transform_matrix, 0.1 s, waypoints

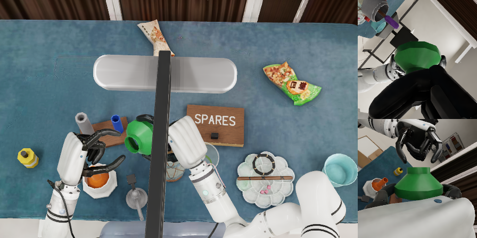R 361 64 327, 17 94 -29, 65 12 75, 85, tips -2 81 136, -11 156 146, -18 70 92, -34 75 80, -51 77 69. L 332 115 347, 23 -97 -5, 65 12 75, 50, tips 0 91 126, 16 135 147, 20 69 88, 37 74 78, 53 77 69. Camera 7 -18 1209, 42 0 -91, 0 -100 0
right matrix: -0.742 0.649 0.168 0.361 0.315 0.117 0.942 0.064 0.591 0.752 -0.291 0.327; gripper: 0.085; thumb: -0.002 0.081 0.136; index: -0.011 0.156 0.146; middle: -0.018 0.070 0.092; ring: -0.034 0.075 0.080; little: -0.051 0.077 0.069
left matrix: 0.727 0.646 0.233 0.332 0.208 0.116 -0.971 0.115 -0.654 0.754 -0.050 0.347; gripper: 0.050; thumb: 0.000 0.091 0.126; index: 0.016 0.135 0.147; middle: 0.020 0.069 0.088; ring: 0.037 0.074 0.078; little: 0.053 0.077 0.069

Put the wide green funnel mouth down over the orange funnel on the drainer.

right matrix: -0.745 0.644 0.173 0.361 0.318 0.115 0.941 0.064 0.586 0.756 -0.291 0.328; gripper: 0.070; thumb: -0.002 0.080 0.137; index: -0.011 0.155 0.146
left matrix: 0.726 0.649 0.226 0.335 0.203 0.112 -0.973 0.103 -0.657 0.752 -0.050 0.344; gripper: 0.057; thumb: 0.000 0.093 0.125; index: 0.016 0.134 0.147
